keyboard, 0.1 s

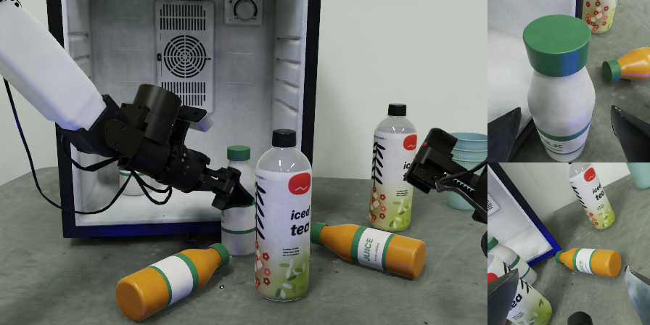R 229 169 541, -11 22 97, 86 51 -2, 88. L -20 244 770, 68 51 53, 61 0 -79, 77. Camera 346, 0 25 97, 100 0 0

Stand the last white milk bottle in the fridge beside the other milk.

L> d3 f2 w2
